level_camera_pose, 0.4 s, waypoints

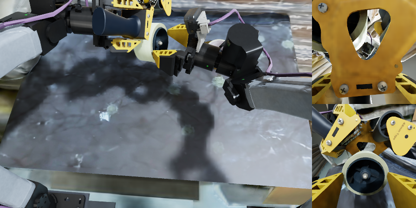R -2 460 363, -91 2 42, 42 22 88, 81. L -61 386 354, 99 12 -4, 11 -67 73, 60. Camera 663, -5 92 40, 100 5 0
R500615341409502542542522588081 L485597339599512496511433573060

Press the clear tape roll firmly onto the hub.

R497615342410502543542522588081 L485596338599512496511433573022
